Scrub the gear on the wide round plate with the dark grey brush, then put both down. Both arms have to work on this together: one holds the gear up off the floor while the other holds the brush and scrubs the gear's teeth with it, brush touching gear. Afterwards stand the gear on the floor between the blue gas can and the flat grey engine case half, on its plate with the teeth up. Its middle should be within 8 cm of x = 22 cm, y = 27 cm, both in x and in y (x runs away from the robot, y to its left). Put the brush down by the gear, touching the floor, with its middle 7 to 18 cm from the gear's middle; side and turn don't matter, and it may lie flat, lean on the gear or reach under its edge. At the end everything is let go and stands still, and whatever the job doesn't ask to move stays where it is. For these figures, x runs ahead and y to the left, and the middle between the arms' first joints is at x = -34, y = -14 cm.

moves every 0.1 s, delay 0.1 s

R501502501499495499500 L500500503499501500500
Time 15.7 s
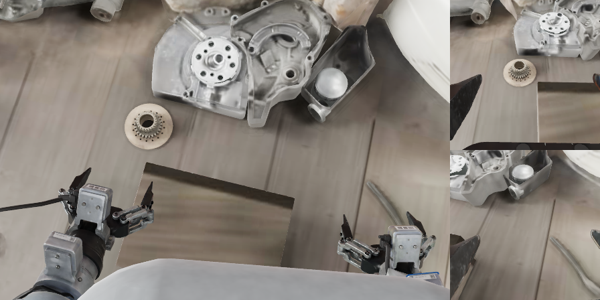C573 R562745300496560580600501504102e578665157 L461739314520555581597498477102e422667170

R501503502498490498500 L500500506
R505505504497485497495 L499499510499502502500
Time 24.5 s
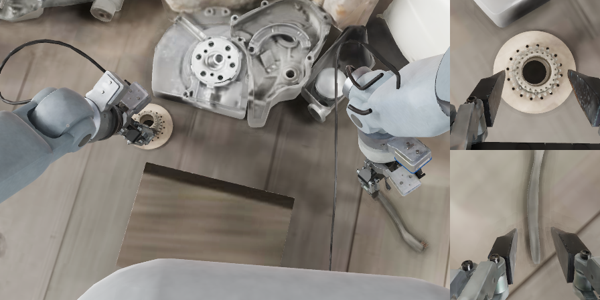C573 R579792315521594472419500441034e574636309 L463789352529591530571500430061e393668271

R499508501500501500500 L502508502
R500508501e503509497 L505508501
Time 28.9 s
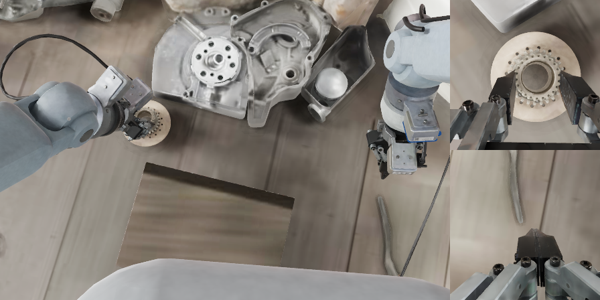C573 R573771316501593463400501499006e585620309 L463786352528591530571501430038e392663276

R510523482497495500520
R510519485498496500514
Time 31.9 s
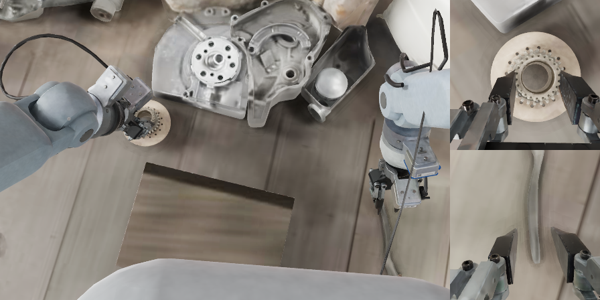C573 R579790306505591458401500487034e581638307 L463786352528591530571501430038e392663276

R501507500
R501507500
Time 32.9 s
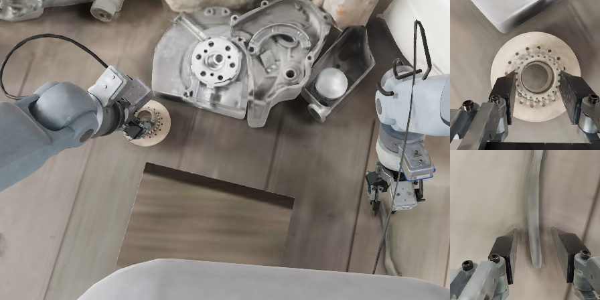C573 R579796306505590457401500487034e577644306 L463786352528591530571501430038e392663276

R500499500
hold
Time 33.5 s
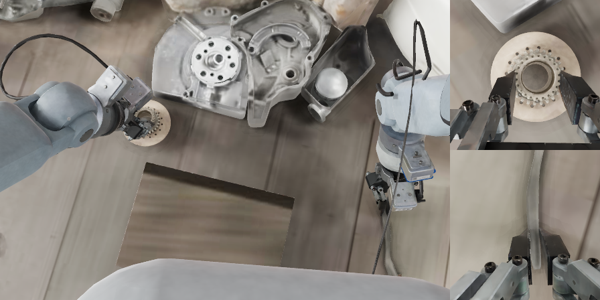C573 R579796305505590457401500487010e576643306 L463786352528591530571501430038e392663276

R500499501500500500491
R499499501500500500491
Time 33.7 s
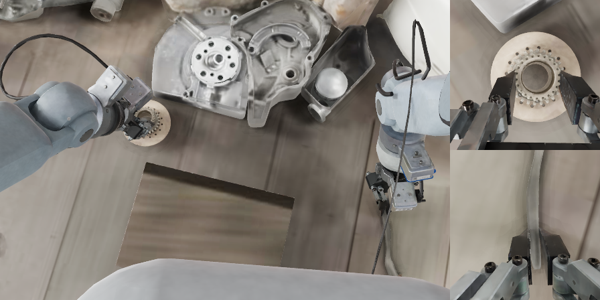C573 R580796305505590457401500487010e576643306 L463786352528591530571501430038e392663276

hold
hold
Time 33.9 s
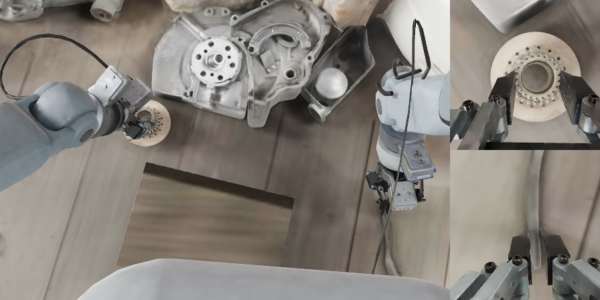C573 R579795306505590457401500487010e576643307 L463786352528591530571501430038e392663276

hold
hold
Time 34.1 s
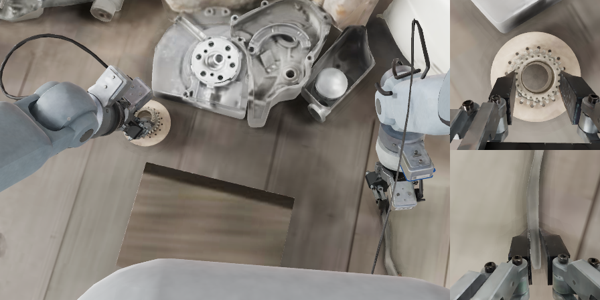C573 R579795306505590457401500487010e576643307 L463786352528591530571501430038e392663276

R500488500500502500491 L500498500
R499475500500504500491 L500497500
R500467503500511500491 L500494501
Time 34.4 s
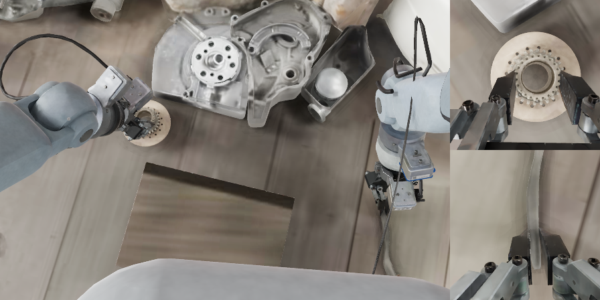C573 R579793305504590457401500489010e577640307 L463785352528591529571501430038e392663276

R499466502499517500491 L501492502
R498467502499519500491 L501491502e497490506
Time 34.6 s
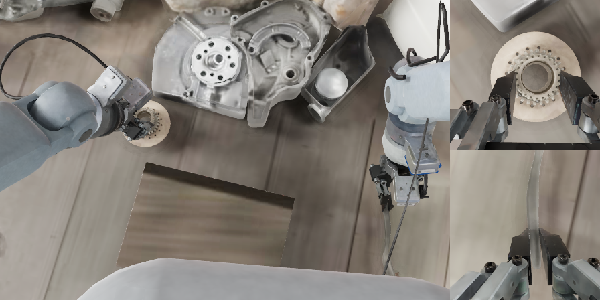C573 R578786306500590457400499499010e579633308 L463784352528592529571501430038e391662276

R498467503499518500491 L501491502e497489507
R496468503499519500491 L500492501
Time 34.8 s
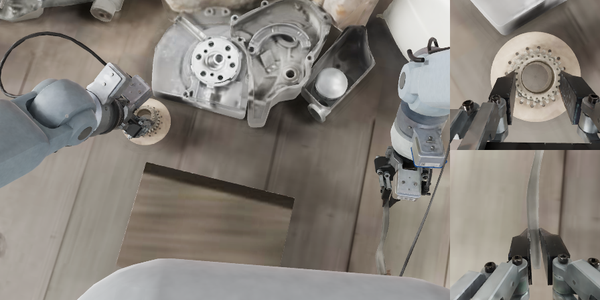C573 R576780307493590457401499513010e581627309 L464783352528591529572501430038e391661276

R494468504499519499491 L500493501
R491470506498518499491 L501493500
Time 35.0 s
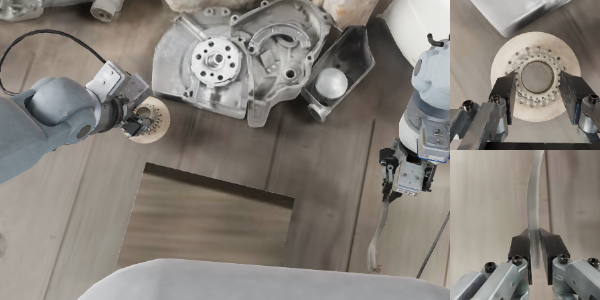C573 R575773308487590458404499527010e583621309 L464781352528591530571501430038e390659277

R488471508499518500491e527478492 L501492501501500501490
R480475511499519501491e525482491 L501491501502500502490e497490506
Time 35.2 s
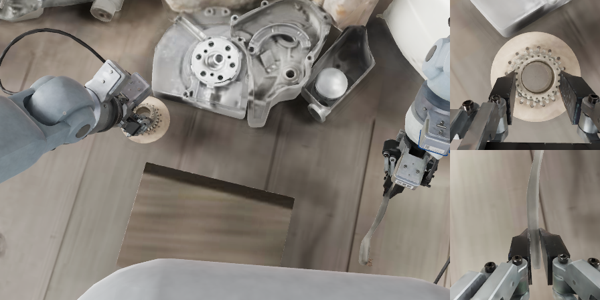C573 R573766310481589459409500542010e588616308 L463780352527592530571502430038e389658277

R476477512499520501491 L502491501e498489507
R473482514500519501491 L501492501501500501490
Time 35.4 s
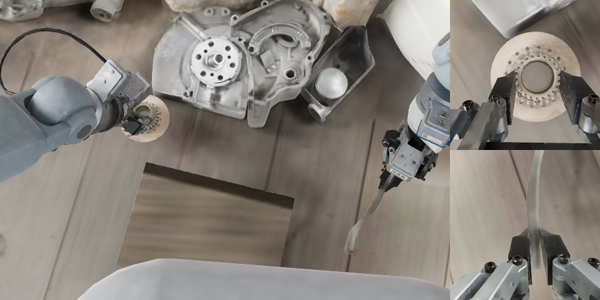C573 R567762312475589462417500556010e591612306 L464778352526591531571503430038e389657278

R475485514500518500491 L501493501501499501490
R474489514499519500491e520498492 L501492500501500502490
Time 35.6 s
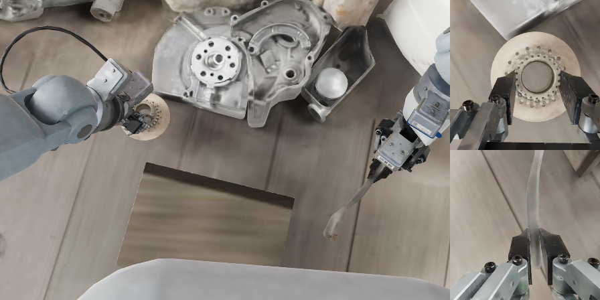C573 R564759315471589465423500564010e592610306 L464777352526591532572504430038e388656278

R472492514499519501491e524503490 L502491501
R468494515499520502491 L502491502502500501490e499490507
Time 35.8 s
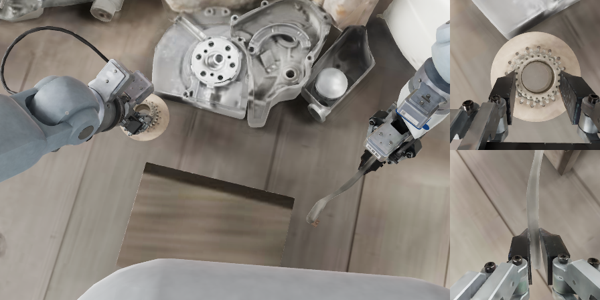C573 R559757319467589469433501574010e595609305 L464776352524592532571505430038e388655278

R467497512499518501491 L500491503e499488508
R470500512499518502491 L501492501501500502490
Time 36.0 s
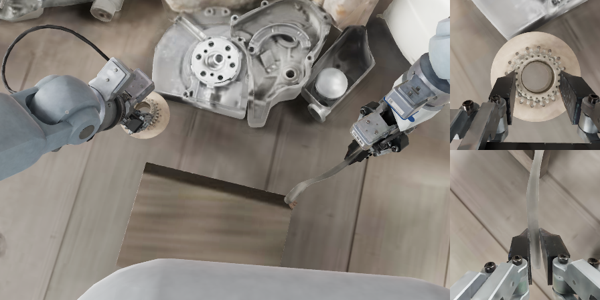C573 R553756323462589474445500583010e597610303 L464774352524591533572506431038e388654279

R469501512499518503491e511509495 L501493501
R470503513500519503491e512512495 L502493500501500501490
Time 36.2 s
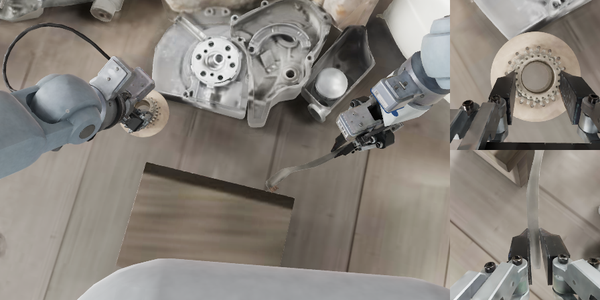C573 R547756326458588480456500590010e598611303 L464773353523591534572508431038e388652280

R468502512499519503491 L501492501502500501490
R467503511499519503491 L501491502502499502490e500489508
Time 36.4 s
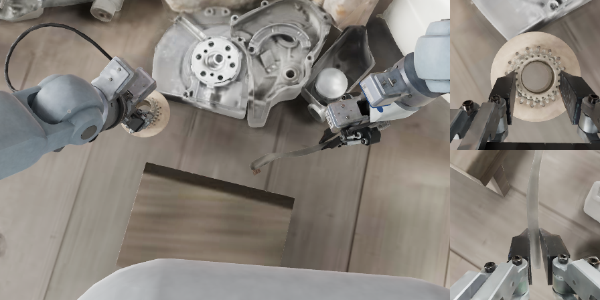C573 R541757330454588486469499595010e600613302 L464771352522591534572509431038e387652280

R468504511500519503491 L502491502e501488510
R469504509499519503491 L503491502
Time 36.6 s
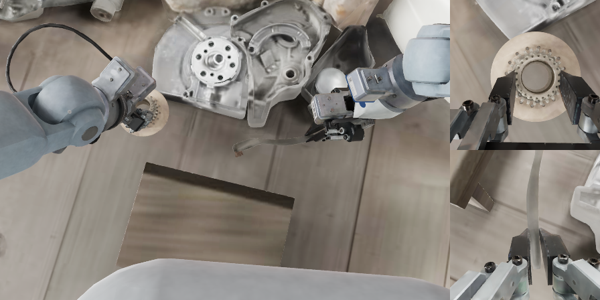C573 R535757333451587493483498599010e600614302 L464770353521591535573510432038e387650281

R469504509499519503491e507516496 L503492501501500501490
R468505509500518503491e507519496 L501493500501500502490
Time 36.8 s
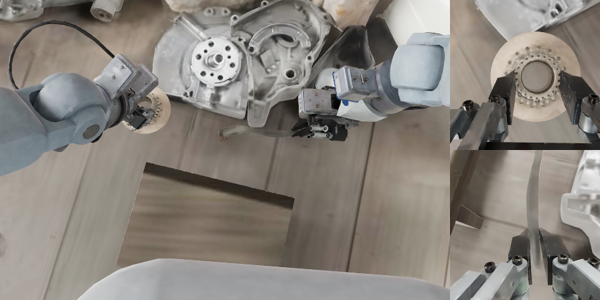C573 R530758336449586500497498600010e600616302 L465768353520591536572511432038e387649282

R466505508499519504491 L501492501501500502490e501490508
R466505506499519503491 L502492502e501488509
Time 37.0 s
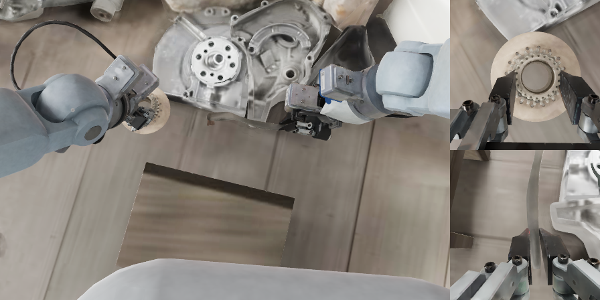C573 R524759339448585508511498599010e601620301 L465767353519591536572512432038e387648283

R467505506499518503491 L502491503502500502490
R464505503499518503491 L503493501
